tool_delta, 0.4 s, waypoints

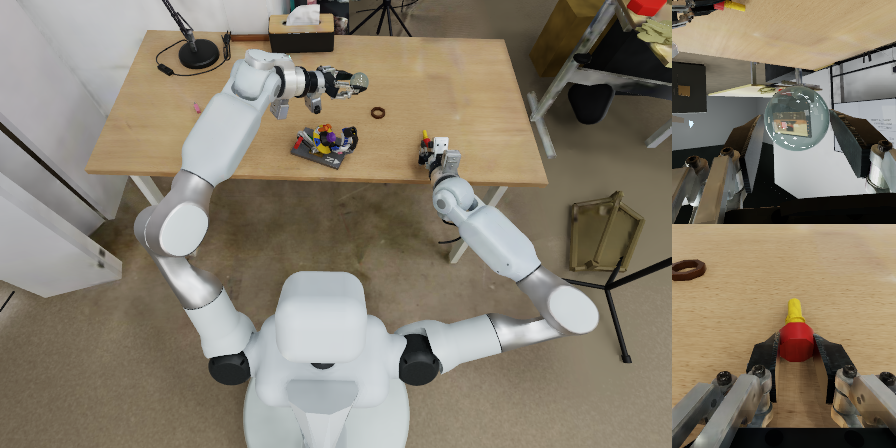R 294 865 760, -3 38 93, 100 0 3, 24. L 63 643 768, 79 39 47, -52 3 85, 50. Camera 877, 1 88 48, 100 -1 0

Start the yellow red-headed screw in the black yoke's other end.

R539510490501499499488 L497497486505495516487
